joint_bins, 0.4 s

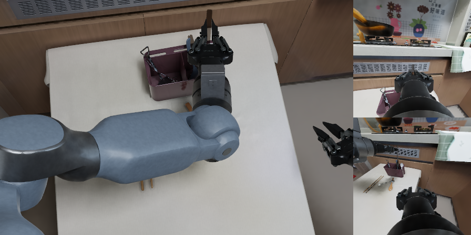R joints -90 38 19 107 43 -12 5, 399 -297 176, 73 23 -64, 29 -96 -1, 22. L joints 0 -82 81 -71 -83 -26 -58, 647 -87 249, 94 -15 -29, -15 -99 4, 11. Camera 106 60 1154, 34 -5 -94, -14 -99 0

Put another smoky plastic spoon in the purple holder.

128 128 128 128 128 128 128 54 161 115 116 177 152 121 155 0
